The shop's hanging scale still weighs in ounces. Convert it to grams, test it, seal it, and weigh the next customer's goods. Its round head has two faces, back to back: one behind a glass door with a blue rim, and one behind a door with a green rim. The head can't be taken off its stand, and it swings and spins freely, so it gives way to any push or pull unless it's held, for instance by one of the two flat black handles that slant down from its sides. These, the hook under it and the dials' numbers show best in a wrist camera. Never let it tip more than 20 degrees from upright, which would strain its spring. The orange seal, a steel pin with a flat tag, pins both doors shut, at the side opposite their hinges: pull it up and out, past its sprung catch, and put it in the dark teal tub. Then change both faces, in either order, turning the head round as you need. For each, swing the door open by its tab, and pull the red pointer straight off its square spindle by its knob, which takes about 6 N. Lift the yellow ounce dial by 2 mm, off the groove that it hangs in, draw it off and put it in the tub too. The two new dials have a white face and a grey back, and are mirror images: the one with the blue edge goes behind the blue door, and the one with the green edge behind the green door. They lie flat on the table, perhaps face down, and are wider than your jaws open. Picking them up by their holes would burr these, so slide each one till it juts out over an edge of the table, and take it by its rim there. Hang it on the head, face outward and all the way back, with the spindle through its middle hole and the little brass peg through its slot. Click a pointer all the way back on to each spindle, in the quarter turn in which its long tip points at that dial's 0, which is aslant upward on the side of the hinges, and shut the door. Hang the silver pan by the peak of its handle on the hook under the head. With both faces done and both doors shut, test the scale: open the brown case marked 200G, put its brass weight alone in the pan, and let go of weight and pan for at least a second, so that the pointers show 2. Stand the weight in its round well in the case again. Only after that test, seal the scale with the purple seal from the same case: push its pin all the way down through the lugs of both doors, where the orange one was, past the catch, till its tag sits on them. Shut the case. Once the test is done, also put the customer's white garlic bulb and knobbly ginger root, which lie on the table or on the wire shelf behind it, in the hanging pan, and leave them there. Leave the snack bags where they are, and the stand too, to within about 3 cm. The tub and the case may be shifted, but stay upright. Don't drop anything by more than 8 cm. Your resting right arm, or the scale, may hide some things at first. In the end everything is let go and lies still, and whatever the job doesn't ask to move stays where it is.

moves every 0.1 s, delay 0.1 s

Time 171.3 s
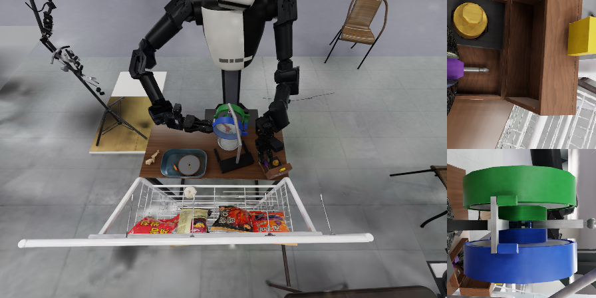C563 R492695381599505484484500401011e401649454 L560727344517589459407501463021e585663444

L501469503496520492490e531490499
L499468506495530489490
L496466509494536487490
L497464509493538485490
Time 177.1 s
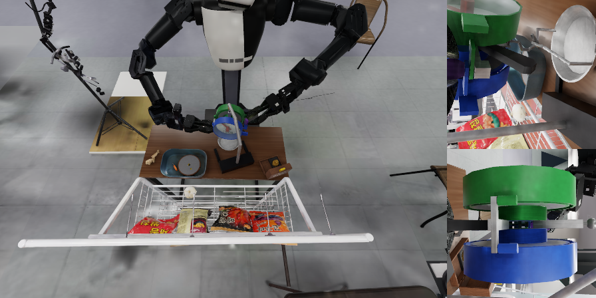C563 R492695381599505484484500401011e401649454 L529673375418544462542500409021e636609457

L500503501
L500503501
L500503501
L500503501
L500503501
L500502501
L500502501
L500503501
L500503501
L500502501
L500502501
L500503501501500500514
L500503501501500500509
L500502501501500500507
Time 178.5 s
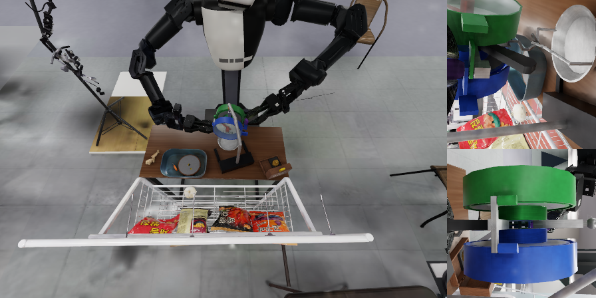C563 R492695381599505484484500401011e401649454 L529674375418544462542501409028e636609457

hold
hold
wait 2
L506496503
L513492506
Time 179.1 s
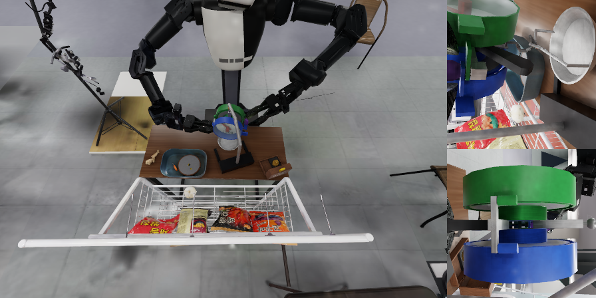C563 R492695381599505484484500401011e401649454 L529674376418544463542501409029e637609459

L519489507502497501500
L519489508504495502500
L515490507510489505494
L511492505516483508494
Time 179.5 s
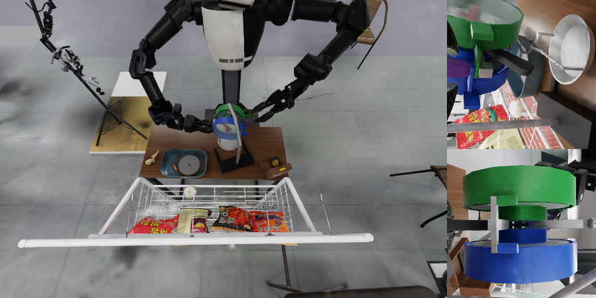C563 R492695381599505484484500401011e401649454 L537670378420544459550511414028e640608466

L510493503521477511489
L513494502524473514491
L513496501524472515489
L514498499524472516492
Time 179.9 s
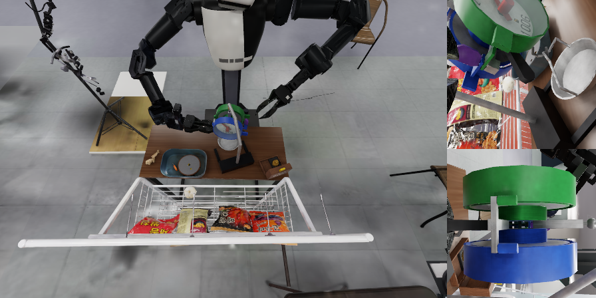C563 R492695381599505484484500401011e401649454 L542668379431547445572547449016e642607473

L514500497523472517493
L515502495522471518495
L515505494521471519500
L516507493521471519500
